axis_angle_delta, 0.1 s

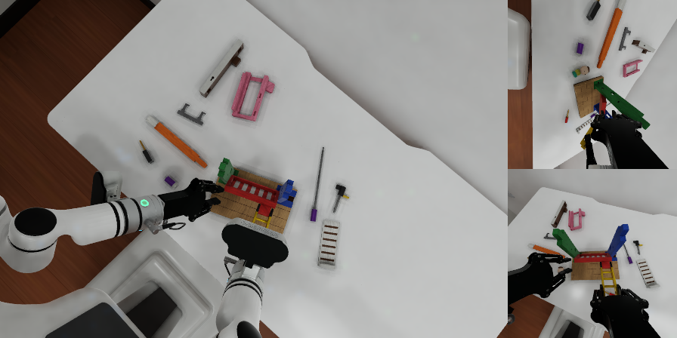R 278 -57 134, 29 15 -95, 40 -92 -3, 36. L 290 67 141, 61 -35 -71, 79 34 51, 25. Camera 319 -14 843, 9 9 -99, 68 -73 0

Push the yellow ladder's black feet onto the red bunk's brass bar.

right position: -0.3 -0.1 -0.6; rotation: -0.39 0.92 0.01 4.2; gripper: 3.3
left position: -0.1 0.0 0.0; rotation: -0.20 0.62 0.76 0.1; gripper: 2.5
